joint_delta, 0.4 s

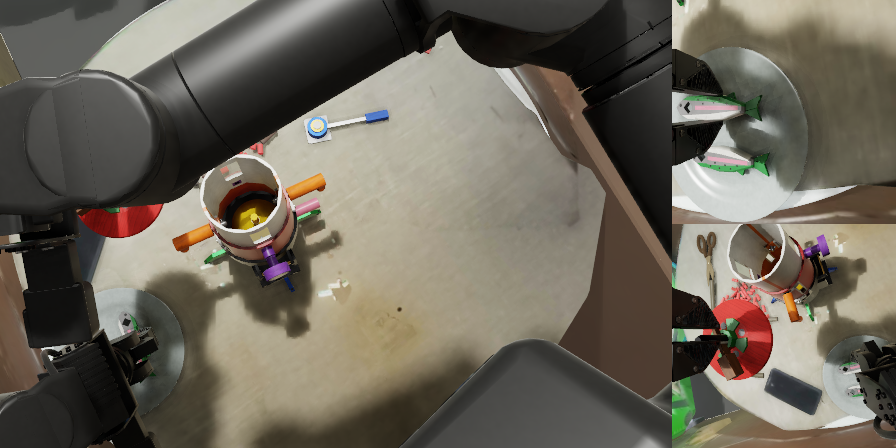R joints -107 -6 100 -89 0 23 87, 474 86 335, 22 -13 -97, 50 86 0, 12. L joints -54 56 -81 -105 -70 -41 -49, 388 208 41, 26 -6 -96, 24 97 0, 26. Camera 182 20 1005, 17 -13 -98, -61 -79 0

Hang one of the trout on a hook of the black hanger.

R500500500500500500500488 L557562514328413661430474
